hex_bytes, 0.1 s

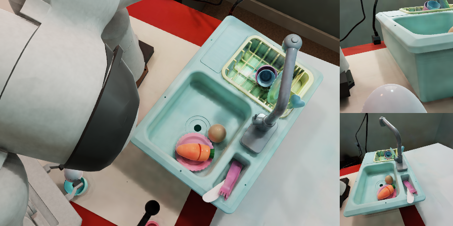R -217 732 77, 70 36 62, 64 9 -76, 40. Camera 828, 0 96 28, 100 0 0

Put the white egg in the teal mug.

7CD7FB7EB8058257E8859
